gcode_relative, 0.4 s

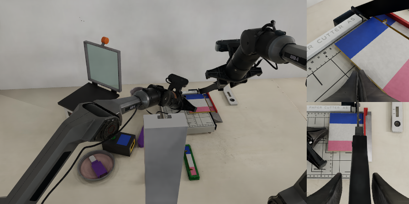R 386 -266 178, 48 1 -87, 1 -100 -1, 34. L 505 -163 11, 57 -53 -63, -68 -73 0, 0. Camera -227 20 603, 78 -7 -62, -9 -100 0

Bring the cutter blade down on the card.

T1 G91 G1 X0.0 Y0.0 Z0.0 A0.0 B0.0 C0.0 S33.5
T2 G91 G1 X-2.2 Y0.9 Z1.2 A0.1 B0.1 C0.0 S0.0
